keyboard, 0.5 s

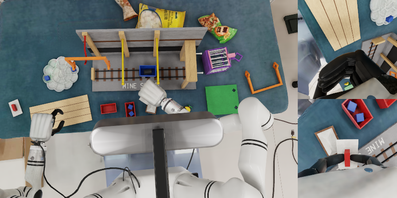R -6 1053 176, -17 98 5, -82 -17 54, 10, tips 3 104 112, -13 116 144, -18 70 92, -34 75 80, -51 77 69. L -360 986 71, 48 81 35, 1 -40 92, 26, tips -2 98 118, 17 123 146, 20 69 88, 37 74 78, 53 78 69. Camera 1127, 0 99 15, 100 0 0

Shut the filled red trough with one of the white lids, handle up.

R> a47 r3 s32 q24 l4 x10 L> z6 index 0 1 0
